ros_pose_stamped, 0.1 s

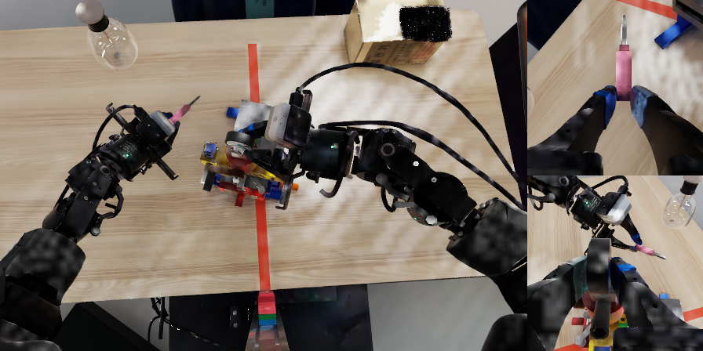R 318 22 247, 27 90 -35, 96 -29 1, 14. L 418 154 89, 70 -51 -51, -71 -61 -36, 12. Camera 154 1 750, 22 -2 -98, -5 -100 1
right_pose: {position: {x: 0.3179, y: 0.0223, z: 0.2468}, orientation: {x: -0.657, y: -0.494, z: -0.459, w: 0.336}}
right_gripper: {position: 0.0139}
left_pose: {position: {x: 0.4183, y: 0.1540, z: 0.0889}, orientation: {x: 0.748, y: -0.441, z: 0.493, w: 0.049}}
left_gripper: {position: 0.0124}

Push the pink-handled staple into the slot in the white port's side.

right_pose: {position: {x: 0.3179, y: 0.0221, z: 0.2468}, orientation: {x: -0.657, y: -0.495, z: -0.459, w: 0.336}}
right_gripper: {position: 0.0000}
left_pose: {position: {x: 0.4227, y: 0.1557, z: 0.1111}, orientation: {x: 0.700, y: -0.465, z: 0.542, w: 0.010}}
left_gripper: {position: 0.0000}
